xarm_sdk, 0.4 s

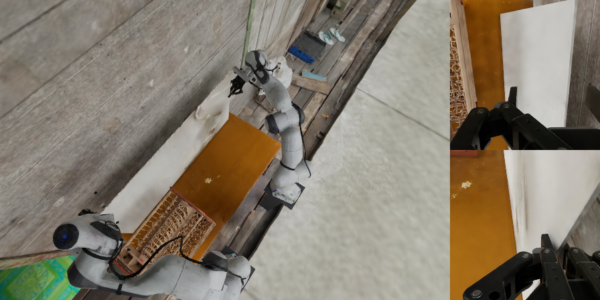R 635 -548 340, 17 81 -57, 99 -13 10, 11. L 578 452 604, 30 -1 -95, 95 0 30, 75. Camera 119 186 1576, 22 -30 -93, -80 -60 0
right.set_servo_cartesian([634.9, -547.6, 340.4, 169.6, -54.7, 91.0])
right.set_gripper_position(104)
left.set_servo_cartesian([578.4, 451.7, 603.6, 162.6, 0.4, 90.0])
left.set_gripper_position(719)

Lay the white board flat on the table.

right.set_servo_cartesian([590.3, -547.0, 338.1, 167.2, -54.5, 100.8])
right.set_gripper_position(0)
left.set_servo_cartesian([578.3, 451.7, 603.6, 162.6, 0.3, 90.1])
left.set_gripper_position(722)
